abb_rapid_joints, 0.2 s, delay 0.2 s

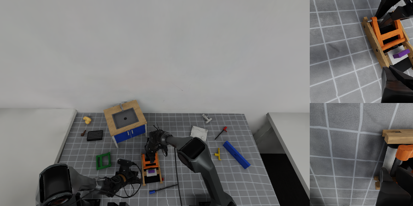R joints 42 127 -79 21 42 108, 284 16 27, -7 25 -97, -99 -14 3, 19. L joints -64 95 -16 -38 -22 -12, 168 73 70, 43 -41 -81, -34 -90 27, 0. Camera -78 -27 965, 63 1 -78, 1 -100 0
T_ROB_R: MoveAbsJ [41.7,127.2,-79.3,20.6,42.0,107.6], vmax, fine, tool0;
T_ROB_R: g_MoveTo 18.9;
T_ROB_L: MoveAbsJ [-63.7,95.0,-15.9,-37.8,-22.2,-12.1], vmax, fine, tool0;
T_ROB_L: g_MoveTo 0.0;

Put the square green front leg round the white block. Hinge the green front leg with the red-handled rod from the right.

T_ROB_R: MoveAbsJ [40.7,122.5,-79.9,18.1,45.5,109.1], vmax, fine, tool0;
T_ROB_R: g_MoveTo 33.3;
T_ROB_L: MoveAbsJ [-52.9,86.1,-10.7,-33.4,-11.7,4.7], vmax, fine, tool0;
T_ROB_L: g_MoveTo 40.0;
